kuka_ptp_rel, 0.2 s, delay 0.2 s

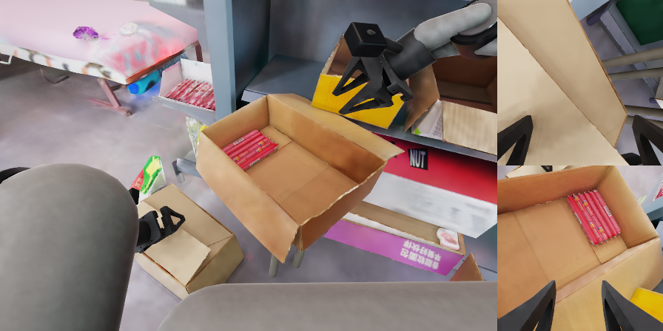R joints -62 82 -49 -129 32 11 -55, 452 -113 664, 19 60 -77, 93 13 33, 39. L joints -9 86 -49 -114 103 2 -6, 401 267 319, 58 -43 -69, 13 -79 61, 86. Torso joints 164. Base. Camera 64 58 901, 69 0 -72, -1 -100 0

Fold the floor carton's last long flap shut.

R: GRIP(40.4)
L: PTP_REL {A1 0.24, A2 -1.11, A3 0.12, A4 0.84, A5 -0.43, A6 0.08, A7 0.06}
L: GRIP(86.4)
